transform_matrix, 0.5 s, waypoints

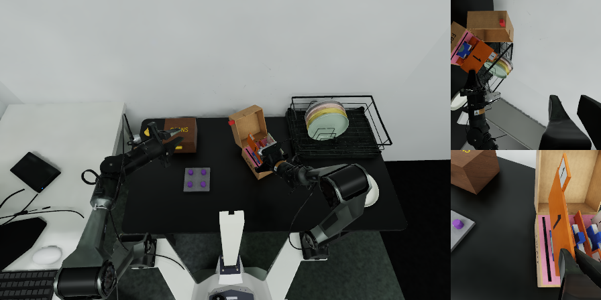R 333 -157 167, 69 34 -64, 43 -90 0, 3. L 284 146 424, 67 -69 -27, 50 15 85, 23. Camera -167 10 1078, 51 -2 -86, -5 -100 -1
right matrix: 0.576 0.432 0.695 0.333 0.272 -0.902 0.335 -0.157 0.771 -0.004 -0.637 0.167; gripper: 0.003
left matrix: 0.549 0.499 0.671 0.284 0.708 0.149 -0.690 0.146 -0.444 0.854 -0.271 0.424; gripper: 0.023

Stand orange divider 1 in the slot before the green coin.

right matrix: 0.553 0.453 0.699 0.335 0.289 -0.892 0.349 -0.155 0.781 0.009 -0.624 0.143; gripper: 0.000
left matrix: 0.554 0.501 0.664 0.284 0.707 0.138 -0.694 0.146 -0.439 0.854 -0.278 0.425; gripper: 0.024
